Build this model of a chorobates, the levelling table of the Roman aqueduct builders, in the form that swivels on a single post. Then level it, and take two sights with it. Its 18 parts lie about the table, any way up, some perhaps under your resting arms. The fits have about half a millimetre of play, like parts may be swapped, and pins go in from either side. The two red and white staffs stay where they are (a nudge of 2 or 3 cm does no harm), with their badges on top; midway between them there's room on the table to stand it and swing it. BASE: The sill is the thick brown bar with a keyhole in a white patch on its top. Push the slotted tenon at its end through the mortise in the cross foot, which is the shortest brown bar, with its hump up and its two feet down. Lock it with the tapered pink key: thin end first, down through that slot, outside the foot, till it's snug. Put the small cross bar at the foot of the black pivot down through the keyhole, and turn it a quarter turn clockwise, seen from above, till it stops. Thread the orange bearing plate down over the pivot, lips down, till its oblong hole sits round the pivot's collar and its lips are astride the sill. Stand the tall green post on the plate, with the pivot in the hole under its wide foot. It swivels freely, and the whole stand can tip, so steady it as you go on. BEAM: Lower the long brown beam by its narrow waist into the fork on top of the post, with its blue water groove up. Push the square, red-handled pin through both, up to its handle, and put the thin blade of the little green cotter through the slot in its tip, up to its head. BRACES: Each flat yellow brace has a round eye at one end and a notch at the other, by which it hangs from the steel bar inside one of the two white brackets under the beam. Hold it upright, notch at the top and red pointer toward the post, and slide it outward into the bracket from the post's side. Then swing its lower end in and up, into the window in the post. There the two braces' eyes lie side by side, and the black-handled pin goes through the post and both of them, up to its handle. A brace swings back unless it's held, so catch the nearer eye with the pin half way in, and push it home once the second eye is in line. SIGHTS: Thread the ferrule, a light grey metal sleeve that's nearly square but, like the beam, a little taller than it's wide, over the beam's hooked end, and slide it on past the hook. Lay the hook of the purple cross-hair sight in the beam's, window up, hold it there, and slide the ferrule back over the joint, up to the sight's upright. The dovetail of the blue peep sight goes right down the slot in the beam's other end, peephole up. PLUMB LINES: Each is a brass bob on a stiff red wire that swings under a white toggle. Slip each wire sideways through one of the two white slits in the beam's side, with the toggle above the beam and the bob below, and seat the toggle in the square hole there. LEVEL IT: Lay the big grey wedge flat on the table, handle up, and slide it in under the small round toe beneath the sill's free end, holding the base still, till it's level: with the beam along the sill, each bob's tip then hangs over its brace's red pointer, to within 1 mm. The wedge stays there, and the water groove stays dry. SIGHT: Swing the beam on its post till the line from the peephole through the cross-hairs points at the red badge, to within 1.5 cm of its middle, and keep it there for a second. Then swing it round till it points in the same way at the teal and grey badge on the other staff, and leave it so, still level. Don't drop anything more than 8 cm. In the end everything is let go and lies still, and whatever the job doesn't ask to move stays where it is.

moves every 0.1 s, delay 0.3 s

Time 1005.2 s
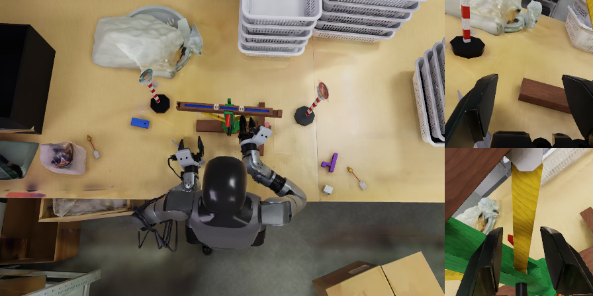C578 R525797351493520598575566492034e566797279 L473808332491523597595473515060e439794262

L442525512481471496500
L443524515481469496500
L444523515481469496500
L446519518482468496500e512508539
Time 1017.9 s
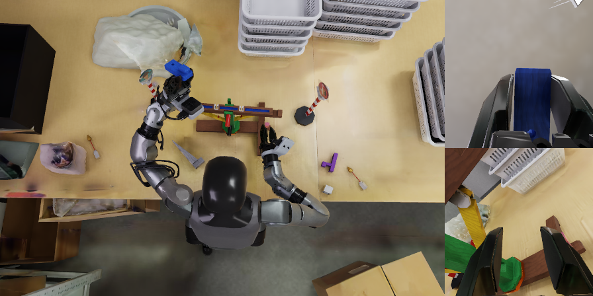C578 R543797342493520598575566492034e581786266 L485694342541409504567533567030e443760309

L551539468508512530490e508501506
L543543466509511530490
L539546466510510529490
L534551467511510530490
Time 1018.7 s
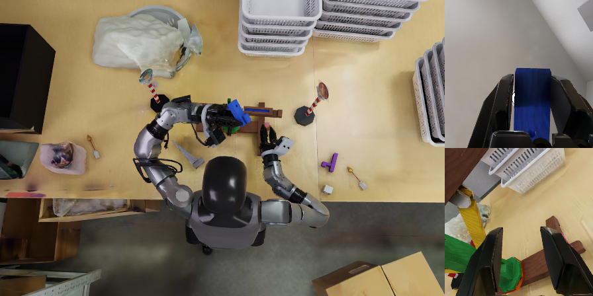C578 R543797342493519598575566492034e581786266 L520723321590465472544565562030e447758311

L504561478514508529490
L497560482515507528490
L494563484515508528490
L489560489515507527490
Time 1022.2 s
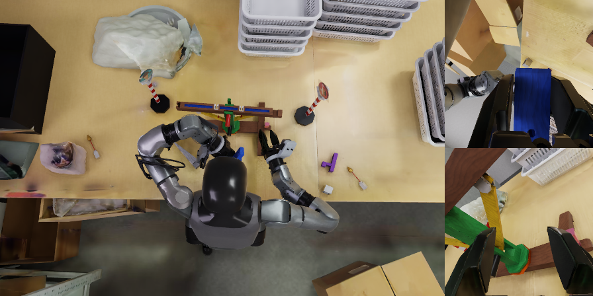C578 R541794337470514594575565515047e586776262 L515786306559572464499546589030e450754313

R491485482508474503500 L501499501
R491485481508471503500
R491486479508470503500
R492486478509469502500
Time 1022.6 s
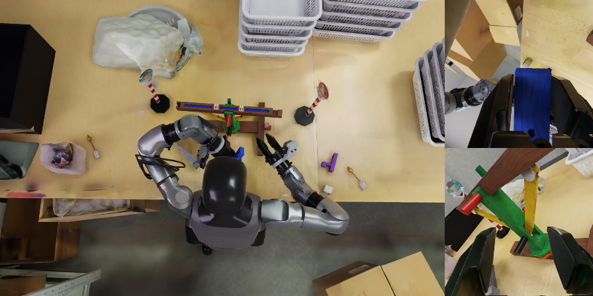C578 R537789330440503580563563545047e589765261 L516785306560572464499546589030e450754313

R492486478509469502500
R493487480508471501500
R495489482507474501500
R496493485505480500500
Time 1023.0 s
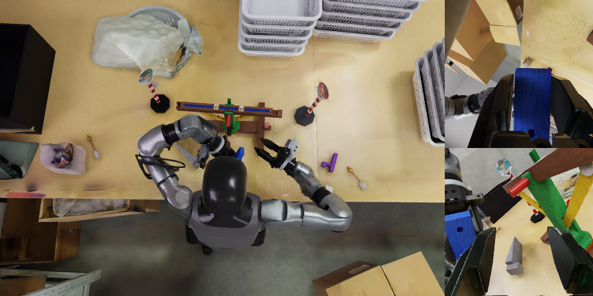C578 R532783322414493551538558572047e589760263 L516785306560571464499546589030e450754313

R497495488504484500500
R498497491503488500500
R499497494502491500500
R500498496501493500500
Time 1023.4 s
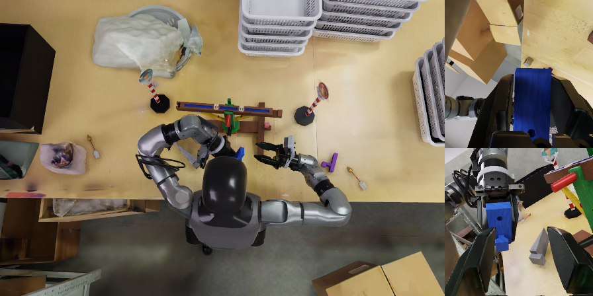C578 R529778316403488522513551585047e589761267 L516785306560571463499546589030e450754313

R500498498501495500500
R500499499501497501500
hold
hold
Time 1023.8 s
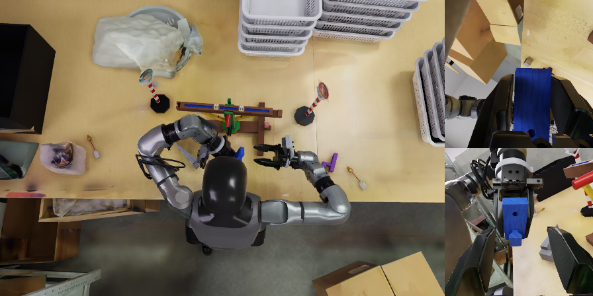C578 R528777313401488509502548588047e589762268 L516785306560571463499546589030e450754313

R501499502
R501499502
R501499502
R501499502
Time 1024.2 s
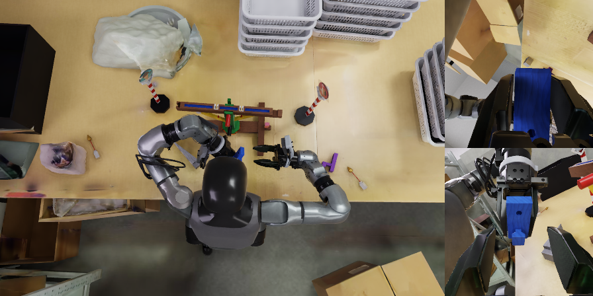C578 R528777312401487507500547588047e589762269 L516785306560571463499546589030e450754313

R501499502
R501499502
R501499502
R501499502
R500499501
R500499501
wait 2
R493497501
R486495500
R481494500
R481496500499501500500
R484498500
R487499500
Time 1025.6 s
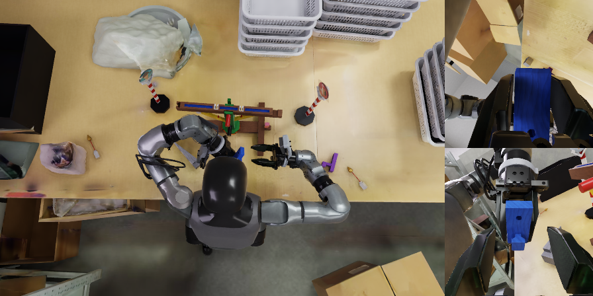C578 R525776313401487507500547588047e589763269 L516785306560571463499546589030e450754313

R491499500
R493500500
R496501500
R498501499
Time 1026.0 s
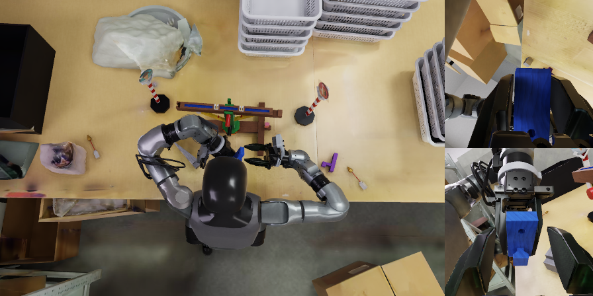C578 R520775313401487508501548588047e589764270 L516785306560571463499546589030e450754313

hold
hold
hold
hold
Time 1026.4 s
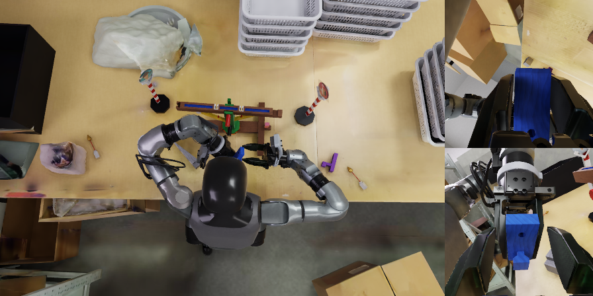C578 R519775313401487508501548588047e589765271 L516785306560571463499546589030e450754313

R500501500500500500460
R500500500500500500460
R500500500500500500466
R500500500500500500471
R500500500500500500471
R500500500500500500471
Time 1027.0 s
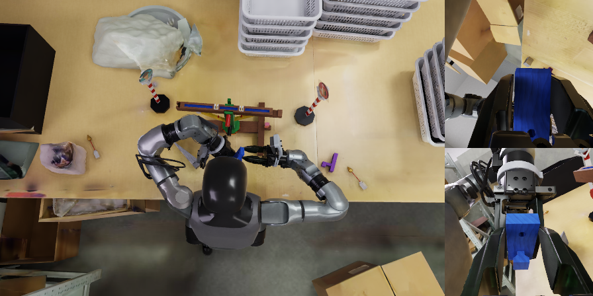C578 R519775313401487508501548588030e589765271 L516785306560571463499547588030e450754313

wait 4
L500500500500500500518
L500500500500500500518
L500500500500500500515
hold
hold
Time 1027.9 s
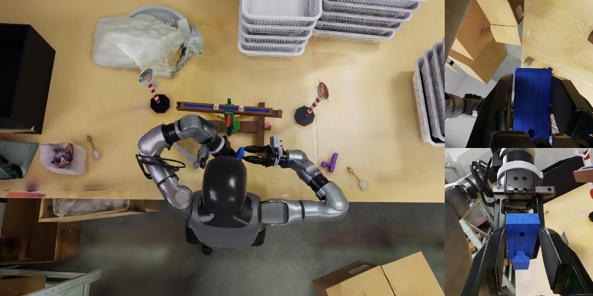C578 R519775313401487508501548588030e589765271 L516785306560571463499547588038e450754313

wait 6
L496495502
L491489505
L487485508
L486484509
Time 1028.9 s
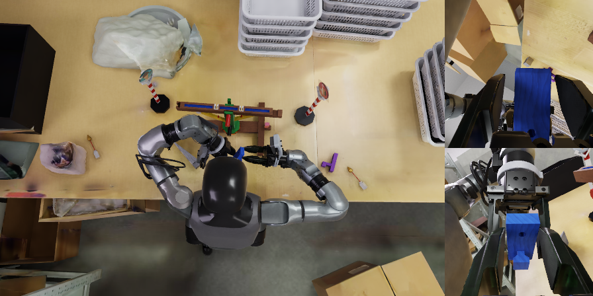C578 R519775313401487508501548588030e589765271 L516785306560571463499547588046e450754313

L488487508e494486493
L490489507e494484492
L492493506
L494497503
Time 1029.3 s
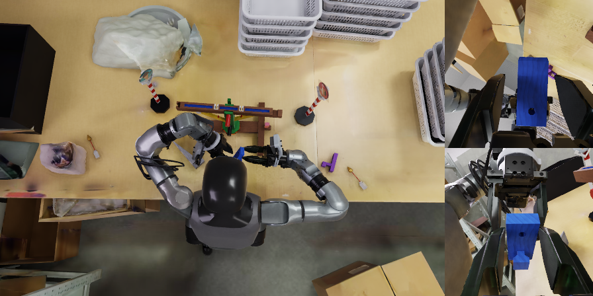C578 R519775313401487508501548588030e589765271 L512780308560571462500547588046e449752312

L496498502
L498499501
L499499501
hold
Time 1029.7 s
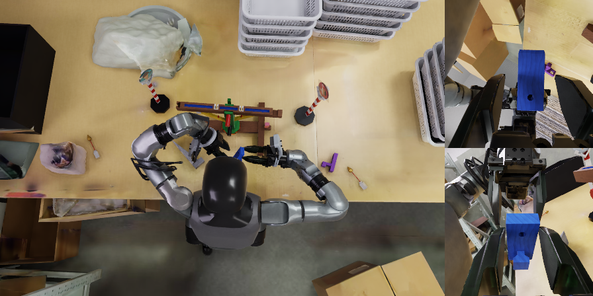C578 R519775313401487508501548588030e589765271 L510777310560571463500547588046e447749310

hold
hold
hold
hold
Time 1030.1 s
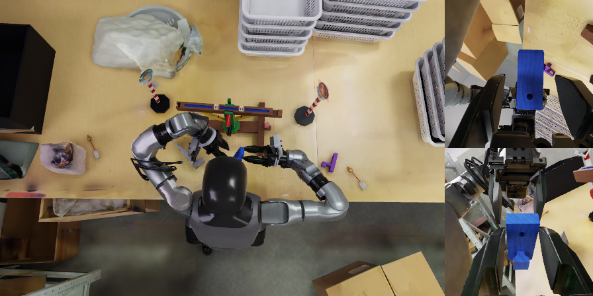C578 R519775313401487508501548588030e589765271 L509777310560571463500547588046e447749310

hold
L495498502498498498500
L490497505496497495500
L483494509493494491500
L479491511492492488500
L474489515489488485500
L472488518486487483500
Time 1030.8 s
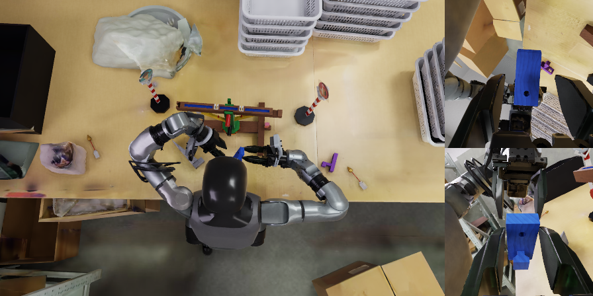C578 R519775313401487508501548588030e589765271 L507776311564567462498551586046e444750308

L471488520483484482500
L471489521482482482500
L472492521481480483500
L474494521480479484500
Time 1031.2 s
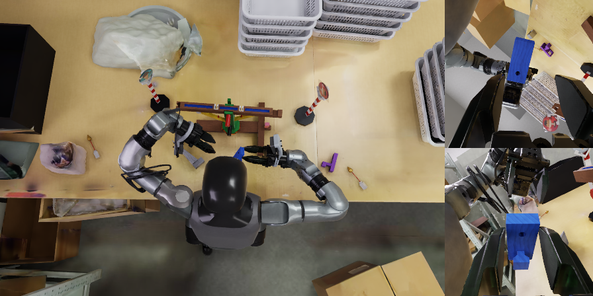C578 R519775313401487508501548588030e589765271 L497773317580548465495565576046e437753301

L476495519480478484500
L476496519480477484500
R494498504501500499490 L477498518480477485500
R488496508503500497490 L477500518480476486500
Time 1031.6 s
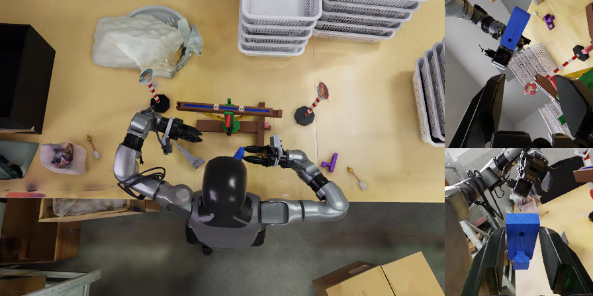C578 R519775313401487508501548588030e589765271 L487772324594526479490582557046e433755295

R478493515505499495490 L476503518480475487500
R471493519506499493490 L475505517480474487500
R461491526507500491490 L474506517482473488500
R456492530508501488490 L473508517482472488500
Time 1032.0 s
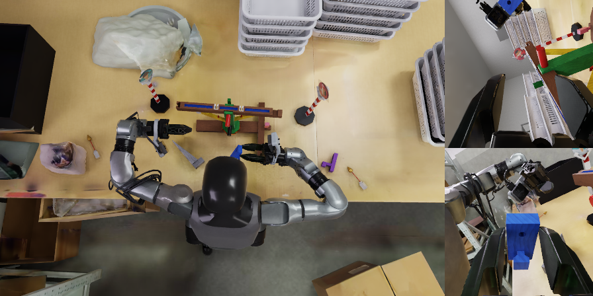C578 R516774315401489508502545589030e588766274 L478772331600508504491594533046e431756290

R450492534509500486490 L472509517483472488500
R448492537510501484490 L471511516484471489500
R447493540510502484490 L471512515486472490500
R448491541511503484490 L472512513487474491500
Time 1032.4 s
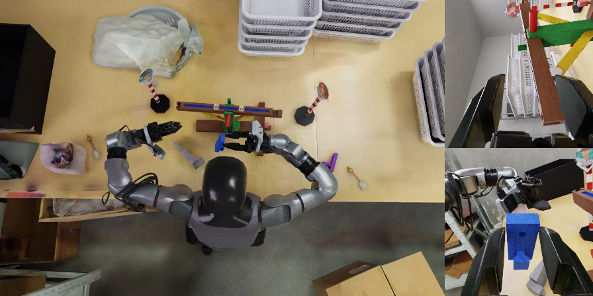C578 R501768323400497505503533594030e581769289 L469776336594500534497600508046e429755285

R455492541511503486490 L476511511489479492500
R461491540510503487490 L479510508491482494500
R469493536508502490490 L484508506493486496500
R473492534507502491490 L486507504495489497500
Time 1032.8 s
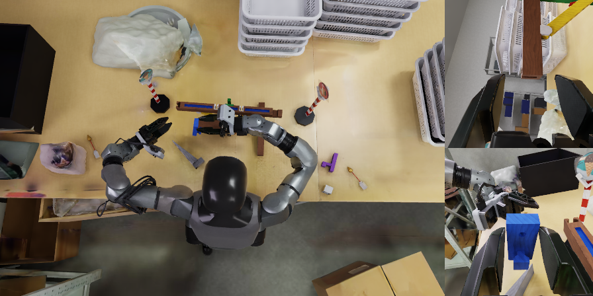C578 R481763334401514503506518598030e565763307 L459780341578500562507599492046e428753281

R478491530507502493490 L489506503496491497500
R481490527507502494490 L490506502496493498500
R484490525506502495490 L493504501497494498500
R484490525506502495490 L494503501497495499500
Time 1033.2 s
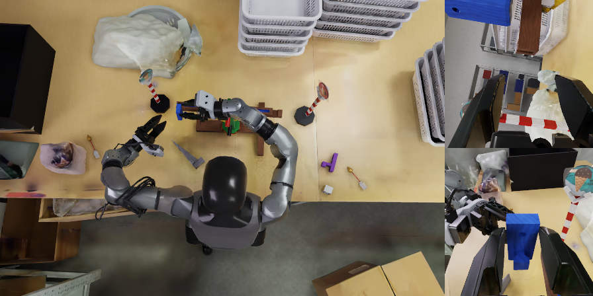C578 R468761345404526505507508599030e548755313 L454783343568501573513598486046e428752280

R491497518505501497490 L496503500498497499500
R499507512503502498490 L497502499
R504508506 L497503499
R500507500 L498503499
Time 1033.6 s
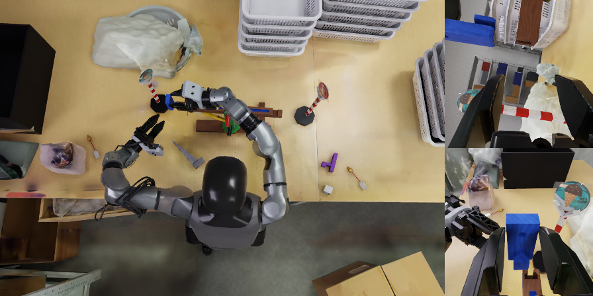C578 R461759352405531506507502600030e535749313 L452783344564501577516598485046e428752279

R498502499 L498502499
R499500500 L498503499
R499498501 L498503499
R499497500 L498503499
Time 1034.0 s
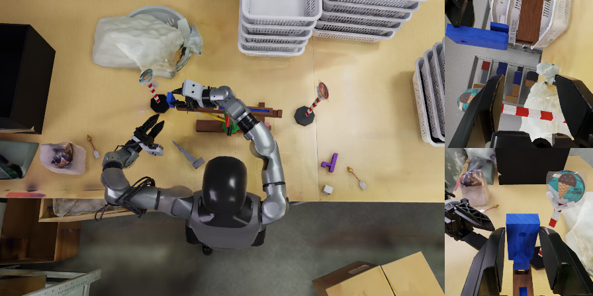C578 R462763354406532508509501600030e533751313 L452783344564501577516598485046e428752279

R499496501 L498503499
R499496499 L498503499
R499496500 L498502499
R498496499 L498502499
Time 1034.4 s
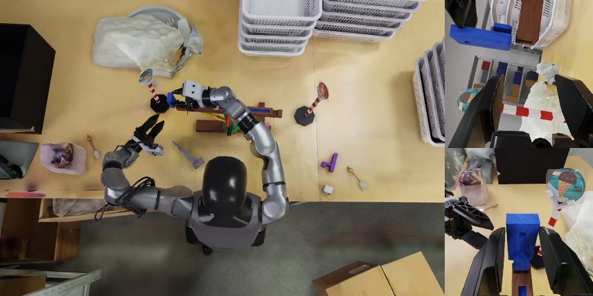C578 R462764355406532509509500600030e534751313 L452783344564501577516598485046e428752279

R499496500 L499503498
R498496499 L498503499
R498496499 L498502499
R498496499 L498502499
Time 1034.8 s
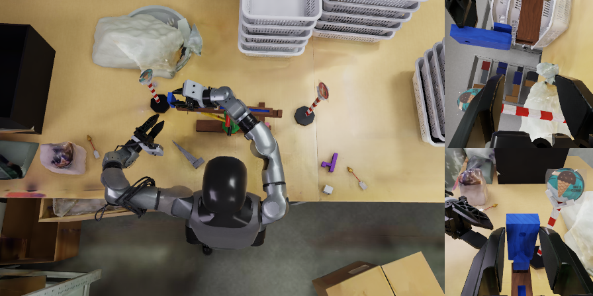C578 R462764355406532509509500600030e534751313 L452783344564501577516598485046e428752279

R498496499 L499502499
R498496499 L498502499
R499496500 L498502499
R499496500 L498502499
R499497500 L498502499
R498497499 L498503499
R498497499 L498502499
R498497499
R498497499
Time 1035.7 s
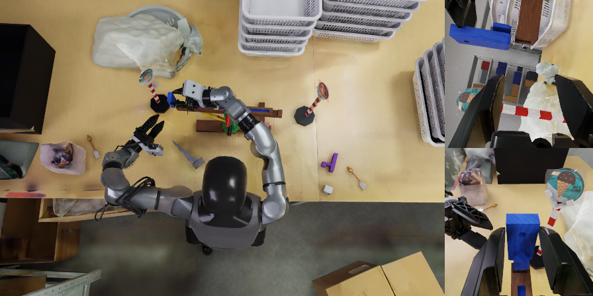C578 R462763355406532509510500600030e534751313 L452784343564502577516597485046e428752279

R498496499
R498497499
R498497499
R498496498
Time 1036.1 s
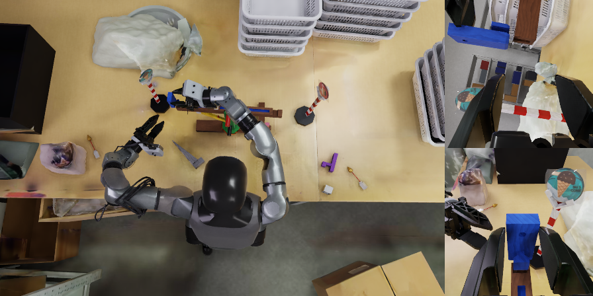C578 R462764355406532509510500600030e534751313 L452784343564502577516597484046e428752279

R498496498
R498497498
R499497500
R499497500
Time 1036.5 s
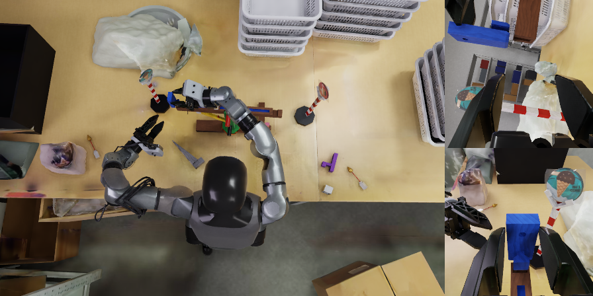C578 R462763355406532509509500600030e534751313 L451784343563502577517597484046e428752279

R499497500
R499498500
R499500500
R500501500501500501490
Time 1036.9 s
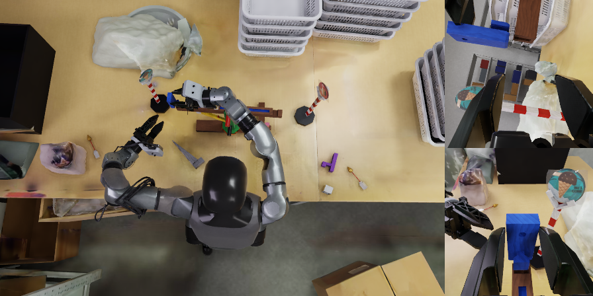C578 R462764355406532509509500600030e534751313 L451784343563502577517597484046e428752279

R500502500
R499501499
R499498500
R500497501
R500497501
R500498501
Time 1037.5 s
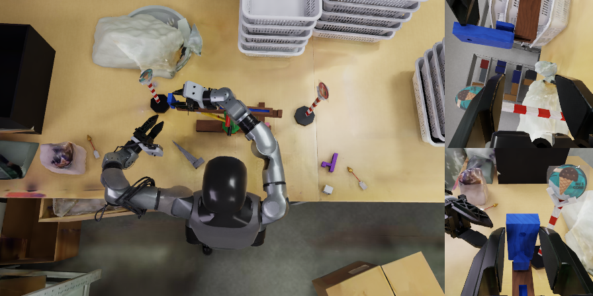C578 R462765354406532509509500600030e534752313 L451784343563502577517597484046e428752279

R499497500
R499497500
R499498500
R499497500
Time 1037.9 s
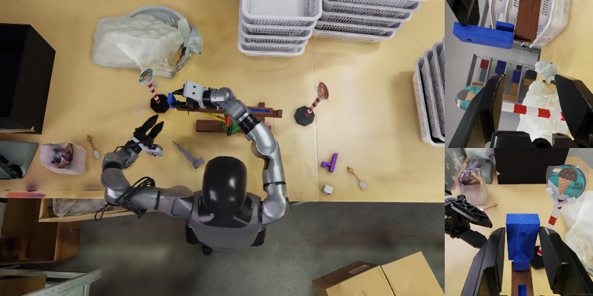C578 R462765355405531509510500600030e535752313 L451784343563502577517597484046e428752279

R499497500
R499498500
R499497499
R499497499
R499497499
R499498500
R500498500
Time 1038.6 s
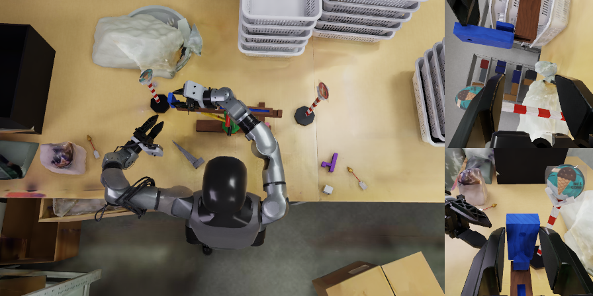C578 R462765355405531509510500600030e535752313 L451784343563502577516597484046e428752279

R500499500
R499501500
hold
R500501501
R499502500
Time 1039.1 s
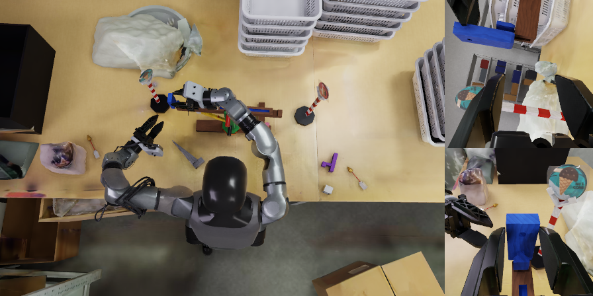C578 R462765354405531509509500600030e535753313 L451784343563502577516597484046e428752279

R499502499
hold
hold
R500498501
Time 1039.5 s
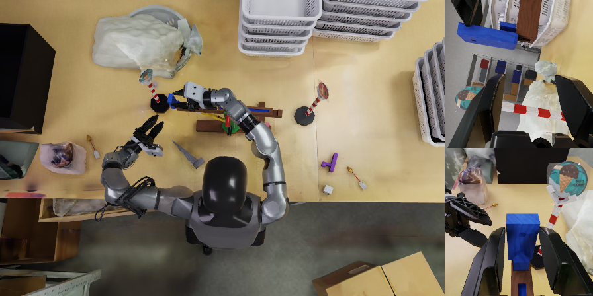C578 R462766355405531509509500600030e535753313 L451784343563502577516597484046e428752279

R500498501
R500498501
R499498500
R499498500
R499498500
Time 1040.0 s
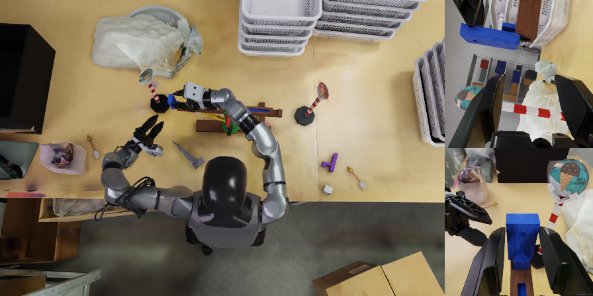C578 R462767355405531509509500600030e535754313 L451784343563502577517597484046e428752279

R499498499
R499498499
R499498499
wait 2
R499498499
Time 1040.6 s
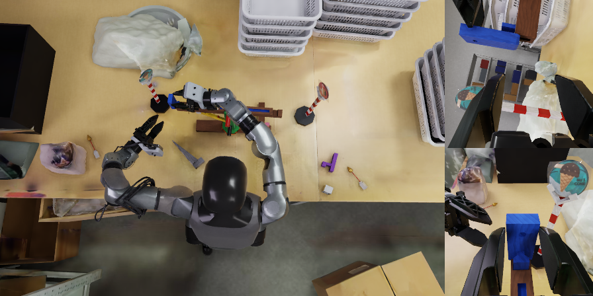C578 R462767355405531509509500600030e535754313 L451784343563502577517597484046e428752279

R499498500
hold
hold
hold
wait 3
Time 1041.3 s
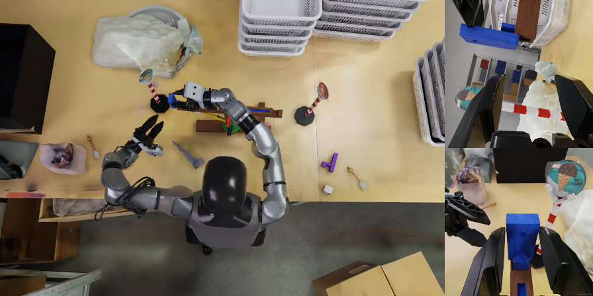C578 R462766355406531510510499600030e535753313 L451784343563502577517597484046e428752279

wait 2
R500502499500500501509
R500504499
R500505499
R502504501
R502505501
R502505501
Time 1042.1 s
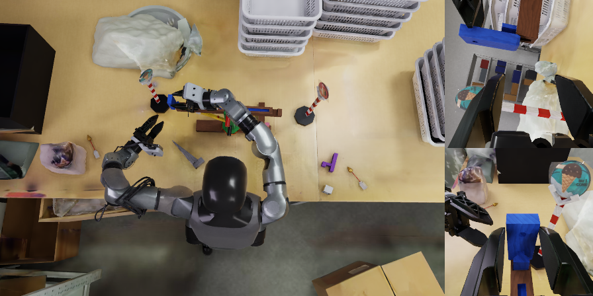C578 R461767354405531509509499600030e535754313 L451784343563502577517597484046e428752279

R502504502
R502505502
R502505502
R502506501
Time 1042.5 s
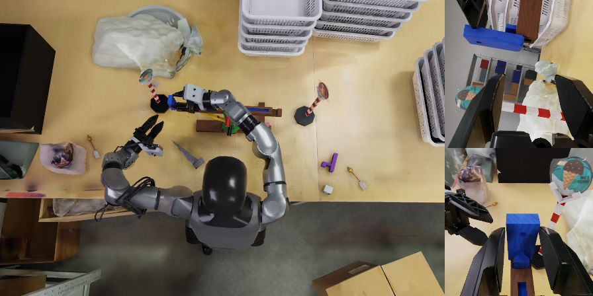C578 R462768354405531509509499600030e536755314 L451784343563502577517597484046e428752279

R501505501
R501505500
R502505501
R501506501
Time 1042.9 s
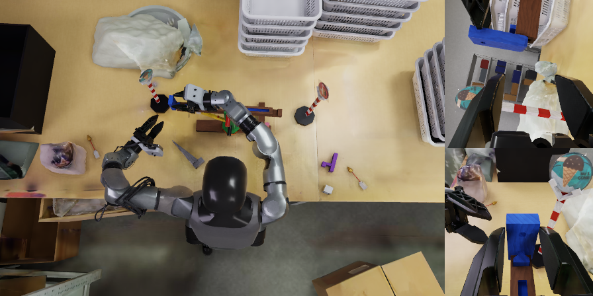C578 R462769354405531509509499600030e536756314 L451784343563502577517597484046e428752279

R501504501
R502502502
R501502501
R501502501
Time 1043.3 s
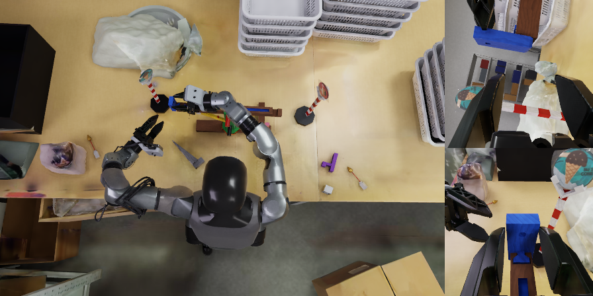C578 R462771354405531509509499600030e536756314 L451784343563502577517597484046e428752279

R501502501
R501502501
R501502500
R501502500
hold
R502501501
R502501501
R501501501
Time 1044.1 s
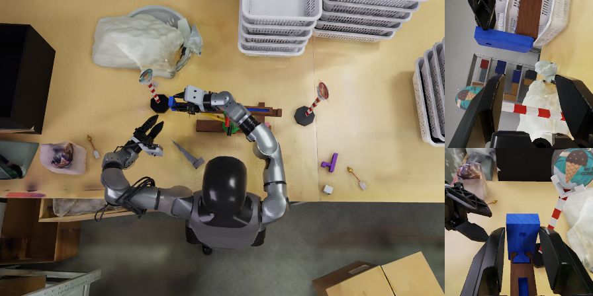C578 R462771354405531509509499600030e536757314 L451784343563502577517597484046e428752279

R501501502
R501501501
hold
hold
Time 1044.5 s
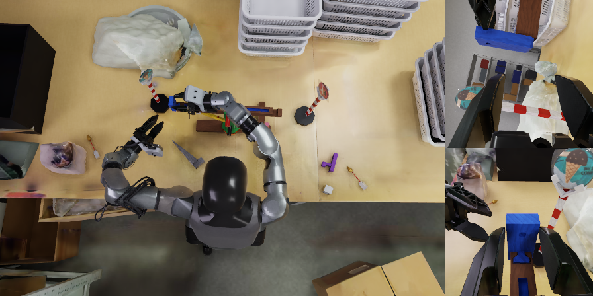C578 R462771354405531509509499600030e536757314 L451784343563502577517597484046e428752279

hold
hold
hold
hold
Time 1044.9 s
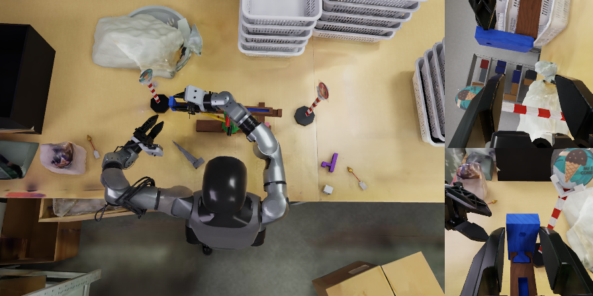C578 R462771354405531509509499600030e536757314 L451784343563502577517597484046e428752279

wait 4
R500500500500500501526
R500500500500500500526
R500499500500500500516
R499498500
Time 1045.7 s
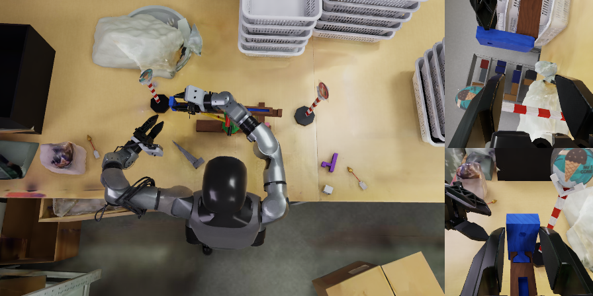C578 R462771354405531509509499600035e536757314 L451784343563502577517597484046e428752279

R499498499
R499497499
R499497499
R499498500
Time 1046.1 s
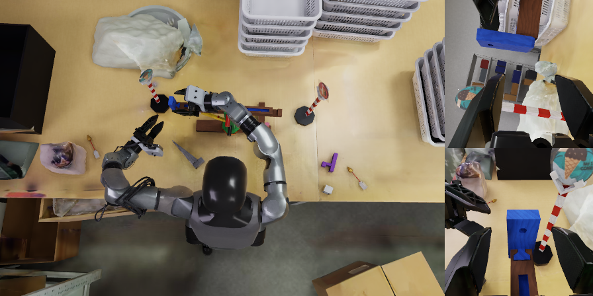C578 R462772354405531509510500600056e537757314 L451784343563502577517597484046e428752279

R499497500
R499497500
R498497499
R498497499
